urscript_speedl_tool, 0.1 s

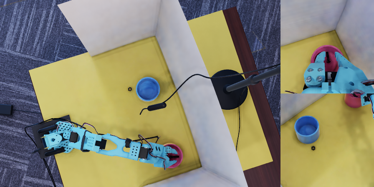R 108 1410 -108, 63 76 -14, -7 -12 -99, 19. Camera 1494, 0 100 7, 100 0 0

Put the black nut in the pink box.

speedl(in_tool([-0.005, -0.004, 0.007, 0.00, -0.03, 0.00]), a=5)
rq_move(212)
